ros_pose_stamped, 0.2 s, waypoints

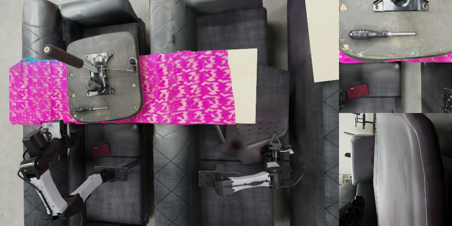R 199 -648 48, 97 -4 -23, -23 -10 -97, 61. L 270 351 682, 46 -3 -89, -1 -100 2, 94. Camera 336 -348 1607, 1 24 -97, -1 -97 -24
right_pose: {position: {x: 0.1993, y: -0.6482, z: 0.0478}, orientation: {x: -0.574, y: 0.534, z: -0.471, w: 0.404}}
right_gripper: {position: 0.0611}
left_pose: {position: {x: 0.2701, y: 0.3506, z: 0.6822}, orientation: {x: 0.971, y: -0.002, z: 0.238, w: 0.012}}
left_gripper: {position: 0.0940}

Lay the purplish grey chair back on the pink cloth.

right_pose: {position: {x: 0.2037, y: -0.6642, z: 0.0830}, orientation: {x: -0.563, y: 0.508, z: -0.495, w: 0.424}}
right_gripper: {position: 0.0384}
left_pose: {position: {x: 0.2701, y: 0.3506, z: 0.6823}, orientation: {x: 0.971, y: -0.002, z: 0.238, w: 0.013}}
